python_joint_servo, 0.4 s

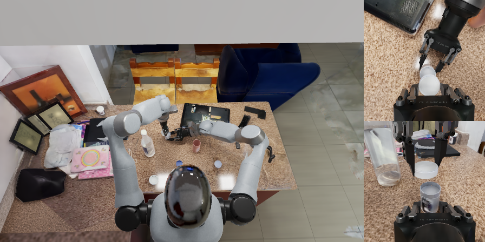R joints -157 -68 81 74 83 12 -30, 544 97 15, 9 86 -50, 99 -11 0, 39. L joints 121 82 -54 -77 -91 38 47, 536 113 92, 0 0 -100, -95 -31 0, 46. Camera -150 23 1272, 55 -2 -84, -3 -100 0
right.servo_j([-2.735, -1.185, 1.415, 1.285, 1.450, 0.201, -0.527])
right.gripper.move(0.039)
left.servo_j([2.116, 1.434, -0.937, -1.352, -1.583, 0.665, 0.820])
left.gripper.move(0.046)

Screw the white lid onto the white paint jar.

right.gripper.move(0.000)
left.servo_j([2.178, 1.467, -0.948, -1.305, -1.606, 0.666, 0.790])
left.gripper.move(0.002)
